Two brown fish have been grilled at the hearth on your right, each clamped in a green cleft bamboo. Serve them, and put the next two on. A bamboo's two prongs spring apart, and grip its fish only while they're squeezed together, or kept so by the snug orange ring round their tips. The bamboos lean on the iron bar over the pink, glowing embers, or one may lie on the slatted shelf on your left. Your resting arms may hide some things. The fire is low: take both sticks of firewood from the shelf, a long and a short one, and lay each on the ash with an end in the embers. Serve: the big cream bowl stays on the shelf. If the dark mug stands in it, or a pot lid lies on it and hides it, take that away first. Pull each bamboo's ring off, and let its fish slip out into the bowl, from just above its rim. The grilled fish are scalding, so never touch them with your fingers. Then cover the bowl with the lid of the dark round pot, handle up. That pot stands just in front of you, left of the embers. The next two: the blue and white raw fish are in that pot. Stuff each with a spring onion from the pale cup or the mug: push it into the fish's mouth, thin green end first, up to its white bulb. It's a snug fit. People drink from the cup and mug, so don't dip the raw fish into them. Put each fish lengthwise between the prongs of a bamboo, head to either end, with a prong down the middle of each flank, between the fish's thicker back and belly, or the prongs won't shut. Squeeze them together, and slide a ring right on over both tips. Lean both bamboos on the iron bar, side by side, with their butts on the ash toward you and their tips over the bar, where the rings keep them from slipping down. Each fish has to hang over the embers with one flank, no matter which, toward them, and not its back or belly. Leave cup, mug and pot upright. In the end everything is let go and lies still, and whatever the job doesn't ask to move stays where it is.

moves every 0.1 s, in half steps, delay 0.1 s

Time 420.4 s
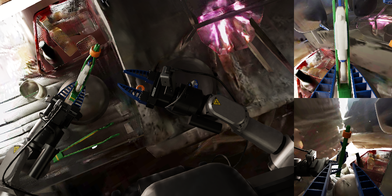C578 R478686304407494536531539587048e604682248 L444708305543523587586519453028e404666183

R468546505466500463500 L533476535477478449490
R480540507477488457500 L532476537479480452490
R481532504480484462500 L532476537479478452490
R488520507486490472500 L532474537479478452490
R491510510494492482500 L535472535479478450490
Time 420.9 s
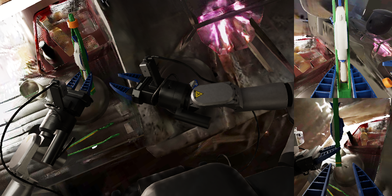C578 R473699305411532532545552573048e601655279 L451703315534525591591468475028e405669190

R497502505498496491500 L529472534482480455490
R499496506 L529474532483482459490e514514536
R500496502 L519480525487486470490e509506529
L517482516492492482490
L508490508498496491490
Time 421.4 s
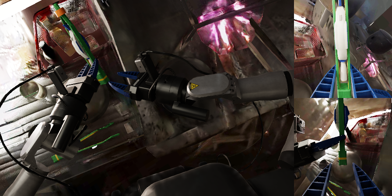C578 R472700306413538530547551573048e597648284 L456698322528529592576435498028e409673198

L505492503
hold
hold
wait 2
R488508507
R476516513502498500500
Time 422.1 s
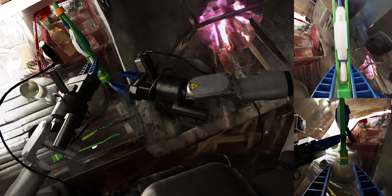C578 R472700307412538530547550573048e596648284 L457697323527529592575433499028e410674198

R461522517
R450526521
R453520517
R464516514
R482508508500500500460
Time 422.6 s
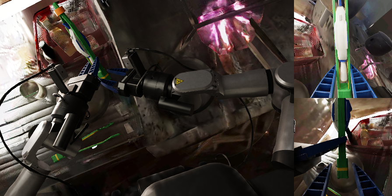C578 R462705311412538529546550574048e588652286 L457697323527529592575433498028e410674198

R493504502500500500460
R498502500500500500466
R498502500500500500476
R498502500500500500476
R498502500500500500476
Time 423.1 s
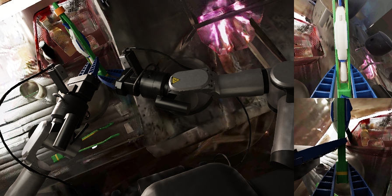C578 R461706312412538529546550574024e586653287 L457697323527529592575433499028e410674198

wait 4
L502500500500500498522
L502500500500500498522
L500500500498500500518
L496504499
hold
hold
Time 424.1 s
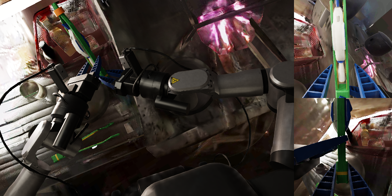C578 R460706311412538529546550574024e586653287 L457697323528529592574433498049e410674198

hold
L496498485
L491492471
L471492448500492500500
L455496431498486501500
R518498502500498500490 L427532443493466502492
